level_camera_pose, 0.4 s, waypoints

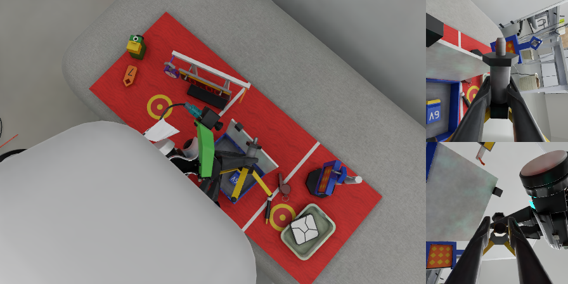R 2 665 43, 35 -37 86, -64 -76 -6, 21. L 67 606 67, 95 29 7, 29 -86 -41, 17. Camera 795, 0 99 15, 100 0 0
R500666261535463586436424494021 L517652267595529507529414459017

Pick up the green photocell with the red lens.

R503666254535465587439421493022 L517652267596529507529413459000
